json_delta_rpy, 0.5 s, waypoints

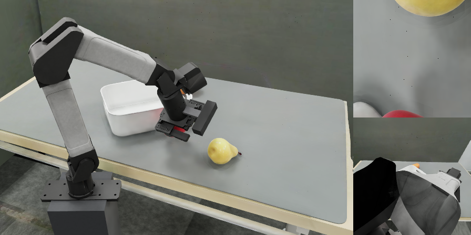R 196 -239 71, 39 -25 -88, -75 48 -47, 66. Camera -660 -248 666, 83 0 -56, 0 -100 -1

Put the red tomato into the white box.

{"arm": {"position": {"x": 26.6, "y": -16.3, "z": 103.3}, "rotation": {"roll": -12.0, "pitch": 4.6, "yaw": 34.2}, "grip": 0.35}}
